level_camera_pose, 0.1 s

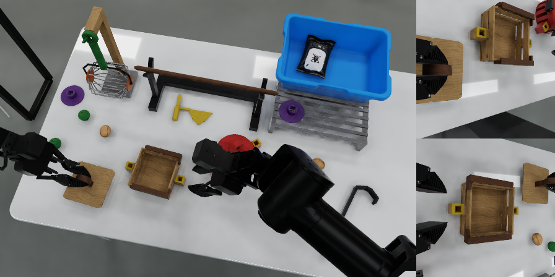R -33 815 236, -60 79 13, 23 1 97, 42. L -317 824 238, 62 76 -17, -27 0 -96, 14. Camera 896, 0 92 39, 100 0 0
R492704309440579513523501597042 L421706310562576483473500404014

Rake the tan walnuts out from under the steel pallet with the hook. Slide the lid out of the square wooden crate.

R496697313447584510513496599042 L420711309562576483473500404000
